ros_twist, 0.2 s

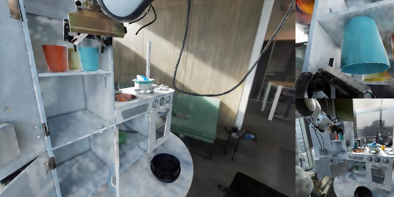R 665 235 674, 70 -16 -70, 22 98 0, 87. Camera 131 413 643, 71 -65 -27, -67 -75 4

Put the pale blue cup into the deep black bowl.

twist: {linear: {x: 0.000, y: 0.000, z: 0.000}, angular: {x: 0.00, y: 0.02, z: -0.01}}
gripper: {position: 0.047}
